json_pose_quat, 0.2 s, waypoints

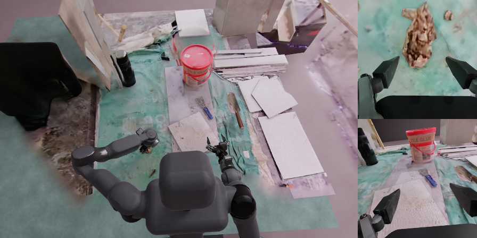R 419 -214 197, 95 14 -28, 15 -99 0, 88. L 428 227 44, 17 18 -97, 74 -67 1, 81. Camera -103 18 1442, 47 -1 -88, -5 -100 -2
{"right": {"position": [0.419, -0.214, 0.197], "rotation": [0.045, -0.798, -0.061, -0.598], "gripper": 0.088}, "left": {"position": [0.428, 0.227, 0.044], "rotation": [0.046, -0.908, -0.401, -0.116], "gripper": 0.081}}

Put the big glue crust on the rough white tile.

{"left": {"position": [0.425, 0.231, 0.039], "rotation": [0.050, -0.907, -0.402, -0.114]}}
